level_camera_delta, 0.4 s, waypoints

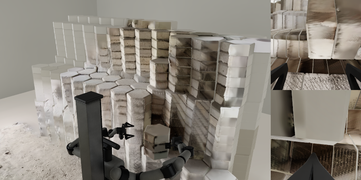R 292 1045 1715, -36 18 92, -6 -98 17, 0. L -20 1032 1829, 100 -1 -8, 1 100 0, 90. Base. Camera 1740, 0 34 94, 100 0 0

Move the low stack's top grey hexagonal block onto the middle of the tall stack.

R497498503501499499500 L501501499500500500499 B500500500
